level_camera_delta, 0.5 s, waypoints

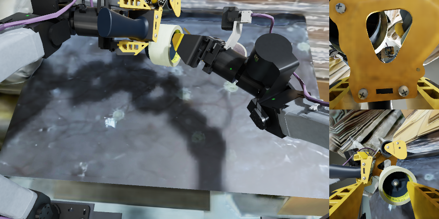R 26 420 345, -78 1 63, 44 73 53, 75. L -61 386 355, 99 12 -4, 11 -67 73, 60. Camera 663, -5 92 40, 100 5 0

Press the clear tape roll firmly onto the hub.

R498523500540480473501 L500500500500500500461
